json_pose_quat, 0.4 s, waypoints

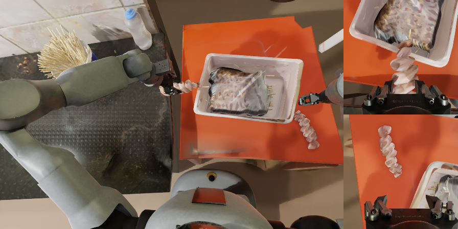R 418 -365 92, 15 3 -99, -11 99 1, 75. L 489 131 90, 14 -35 -93, -98 -17 -8, 42. Camera 137 -8 973, 25 18 -95, 5 -98 -17
{"right": {"position": [0.418, -0.365, 0.092], "rotation": [0.076, -0.052, 0.996, 0.011], "gripper": 0.075}, "left": {"position": [0.489, 0.131, 0.090], "rotation": [0.089, 0.747, -0.637, 0.169], "gripper": 0.042}}

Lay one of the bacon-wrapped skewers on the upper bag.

{"right": {"position": [0.338, -0.429, 0.010], "rotation": [0.085, -0.177, 0.980, 0.016]}, "left": {"position": [0.482, -0.020, 0.088], "rotation": [0.088, 0.687, -0.702, 0.166], "gripper": 0.031}}
